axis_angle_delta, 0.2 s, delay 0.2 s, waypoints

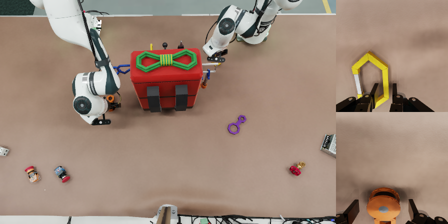R 470 -312 16, -34 -2 -94, 8 -100 0, 83. L 140 277 18, -26 3 -97, -14 -99 0, 27. Camera 863 31 1039, -33 -2 -94, -1 100 -2

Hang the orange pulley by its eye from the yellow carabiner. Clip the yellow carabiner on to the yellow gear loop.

right position: -0.1 -0.1 0.0; rotation: -0.71 0.70 0.08 0.6; gripper: 4.4
left position: 0.0 0.0 0.0; rotation: -0.80 0.40 0.44 0.1; gripper: 0.0
